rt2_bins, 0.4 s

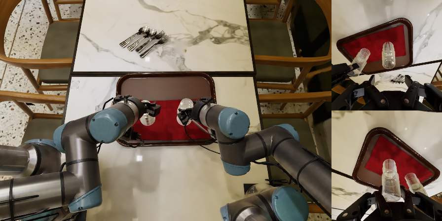R 345 -88 150, 47 32 -82, -58 82 0, 55. L 343 75 214, 55 -17 -82, 27 96 -1, 87. Camera 25 -6 978, 35 0 -94, 0 -100 0

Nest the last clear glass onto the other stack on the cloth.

0 128 127 128 128 127 128 0 128 128 128 128 128 128 1
